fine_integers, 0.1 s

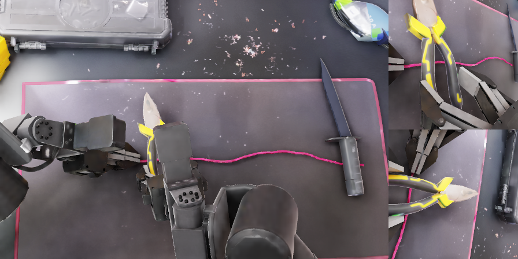R 276 -55 62, 52 11 -85, 20 -98 0, 57. L 305 5 23, -3 -71 -71, -100 4 0, 3. Camera 145 1 860, 24 -13 -96, -3 -99 13
27620,-5531,6231,-29543,-3022,-8403,5723,30477,513,2331,17192,-17919,7106,264

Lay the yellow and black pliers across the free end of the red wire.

27615,-5526,6229,-29540,-3005,-8421,1674,30521,513,2337,17197,-17906,7113,0
